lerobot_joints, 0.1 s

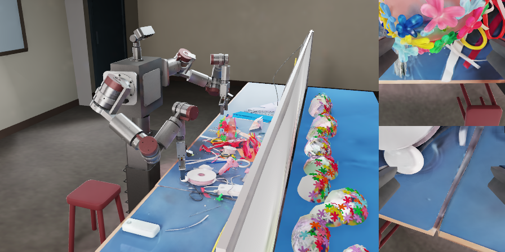R joints 148 -67 -123 -99 61 123 44, 290 -235 68, 3 7 -100, 37 -93 -6, 82. L joints 36 48 -64 -114 -79 129 -69, 315 459 179, -1 -1 -100, -2 -100 1, 82. Camera 842 -1681 888, -32 88 -34, 94 34 0
{"right_j1.pos": 148.4, "right_j2.pos": -67.3, "right_j3.pos": -123.4, "right_j4.pos": -98.8, "right_j5.pos": 61.1, "right_j6.pos": 123.1, "right_j7.pos": 44.3, "right_grip.pos": 100, "left_j1.pos": 36.1, "left_j2.pos": 47.7, "left_j3.pos": -64.2, "left_j4.pos": -114.2, "left_j5.pos": -79.4, "left_j6.pos": 128.7, "left_j7.pos": -68.5, "left_grip.pos": 99}

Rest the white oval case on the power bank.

{"right_j1.pos": 151.0, "right_j2.pos": -76.1, "right_j3.pos": -130.3, "right_j4.pos": -94.3, "right_j5.pos": 56.2, "right_j6.pos": 121.6, "right_j7.pos": 49.3, "right_grip.pos": 100, "left_j1.pos": 36.1, "left_j2.pos": 47.7, "left_j3.pos": -64.2, "left_j4.pos": -114.3, "left_j5.pos": -79.4, "left_j6.pos": 128.7, "left_j7.pos": -68.5, "left_grip.pos": 99}
